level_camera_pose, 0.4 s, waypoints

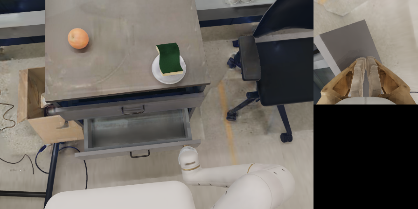R 143 1337 183, 3 92 40, -29 39 -87, 0. Camera 929, 0 95 30, 100 0 0
R536834296503592540471539413000

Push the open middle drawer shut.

R534834310499588547470545416000
